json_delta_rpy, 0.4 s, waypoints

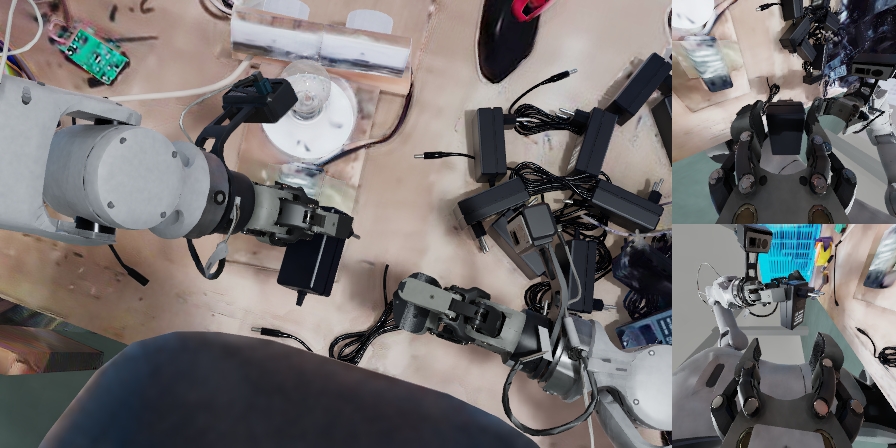R 276 -39 218, 6 100 0, 0 0 -100, 72. L 316 61 206, 19 -61 -77, 5 -77 63, 53. Camera 191 1 1007, 16 5 -99, 32 -95 0

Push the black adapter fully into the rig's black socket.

{"right": {"position": {"x": 0.0, "y": -0.1, "z": 0.0}}, "left": {"position": {"x": 5.0, "y": -28.2, "z": 11.5}, "rotation": {"roll": -25.6, "pitch": -0.9, "yaw": -0.8}, "grip": 0.10}}
